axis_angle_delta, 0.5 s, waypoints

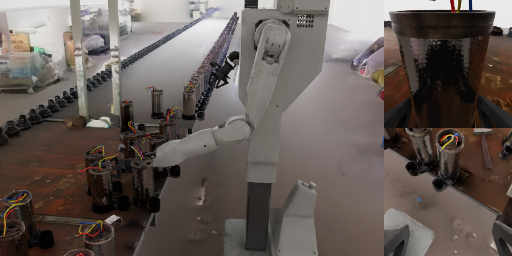R 278 -318 347, 60 36 -72, 52 -86 1, 88. L 738 386 109, 93 35 -9, 35 -94 -1, 71. Base. Camera 195 1897 879, 9 -93 -34, -100 -10 0

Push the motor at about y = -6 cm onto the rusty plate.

right position: 0.0 0.0 0.0; gripper: 9.0
left position: 2.8 2.0 0.4; rotation: 0.32 0.15 -0.93 0.3; gripper: 6.9
base: 0.0 0.0 0.0
